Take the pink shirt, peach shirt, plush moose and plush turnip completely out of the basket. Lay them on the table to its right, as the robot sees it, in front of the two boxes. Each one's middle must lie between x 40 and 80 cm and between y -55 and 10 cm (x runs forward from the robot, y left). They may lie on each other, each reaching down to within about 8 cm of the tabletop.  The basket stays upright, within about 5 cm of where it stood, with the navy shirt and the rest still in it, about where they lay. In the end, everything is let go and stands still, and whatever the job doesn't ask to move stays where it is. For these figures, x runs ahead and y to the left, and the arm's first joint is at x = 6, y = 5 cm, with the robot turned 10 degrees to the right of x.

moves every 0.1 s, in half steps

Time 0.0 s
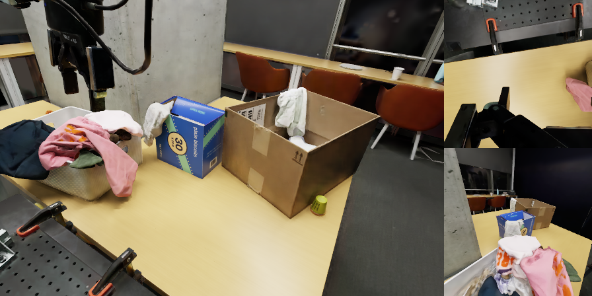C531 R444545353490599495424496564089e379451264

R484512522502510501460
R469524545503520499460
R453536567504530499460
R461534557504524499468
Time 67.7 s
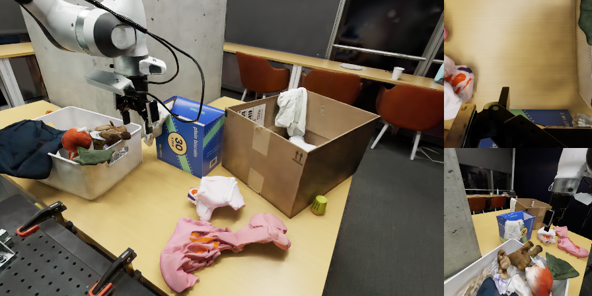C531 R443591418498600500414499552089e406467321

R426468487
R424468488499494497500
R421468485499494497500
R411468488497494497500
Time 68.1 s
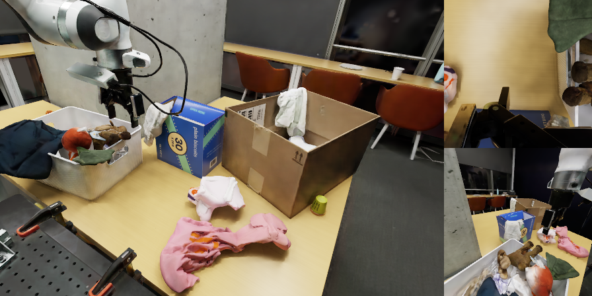C531 R432588421498600501413498549089e402465320

R428472483497496497500
R423476484497494497500
R421480483497494497500
R412482487495494496500
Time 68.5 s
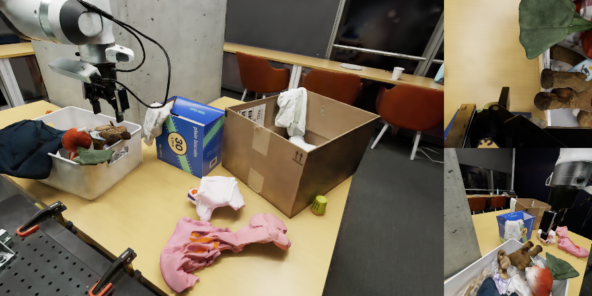C531 R420586423497600501411497546089e399464319

R430484484496496494500
R425488484496494494500
R423494486497494495500
R420498487497494497500
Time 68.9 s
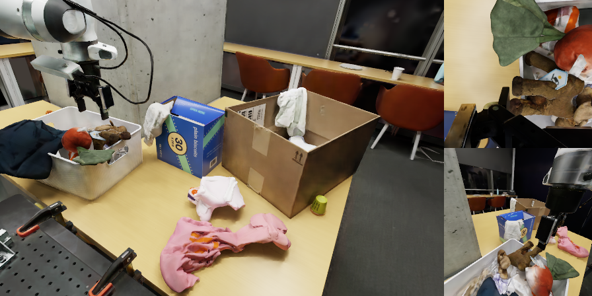C531 R408586425498600501410497542089e396464320

R433498487497496495500
R443500488497496495500
R453504489
R459506491
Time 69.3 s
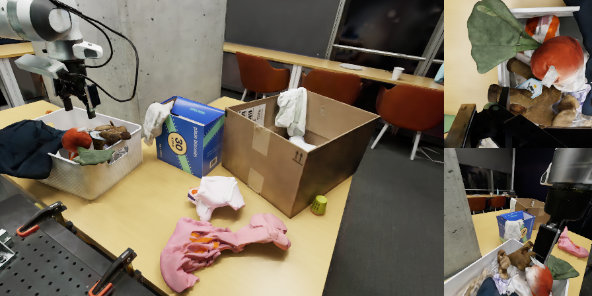C531 R399586426498600500409498540089e394464321

R463508492
R468508494
R475506494
R478506495
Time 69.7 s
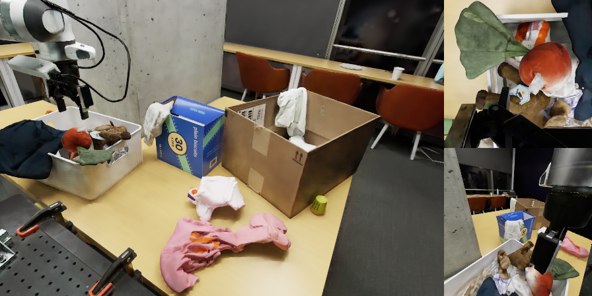C531 R394588426498600500408498540089e393464321

R480504498
R482504498
R481504500
R485502500
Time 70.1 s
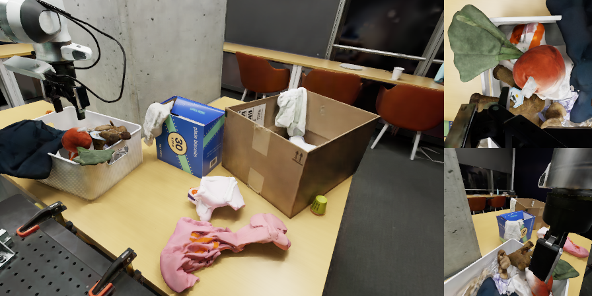C531 R391588426498600499408498540089e392464322

R490502499
R496500499
hold
hold
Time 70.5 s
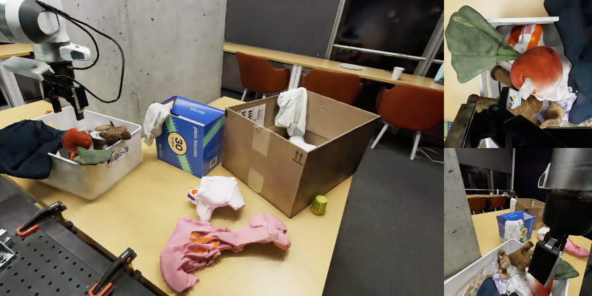C531 R391589426498600499408499540089e392464322

hold
hold
hold
hold
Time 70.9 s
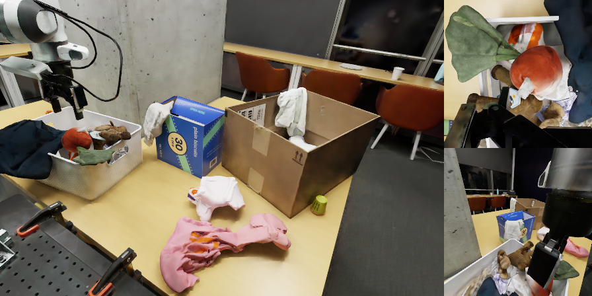C531 R390588426500600500409500540089e392464322

hold
hold
hold
hold
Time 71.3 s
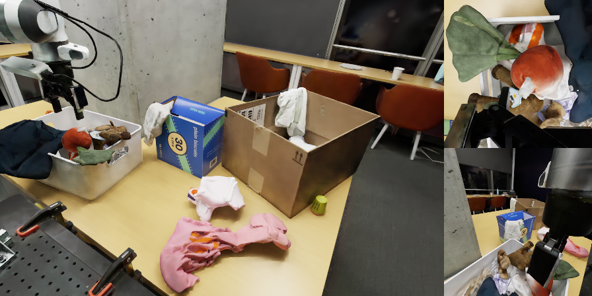C531 R391588426500600500409500541089e392464322

hold
hold
hold
R502526501
R506552502
